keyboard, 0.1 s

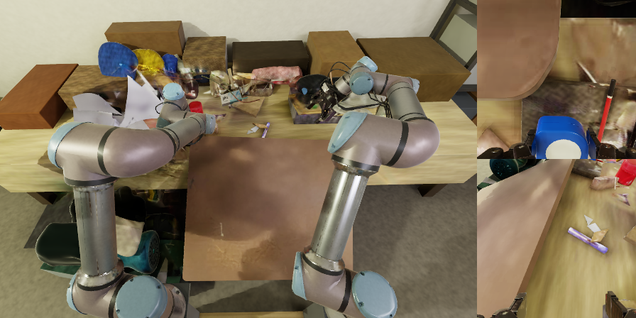R 334 761 875, -54 84 0, -22 -14 96, 88. L -265 839 876, 0 95 31, -100 0 0, 58. Camera 922, -2 78 63, 100 2 0

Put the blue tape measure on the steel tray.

L> f3 x41
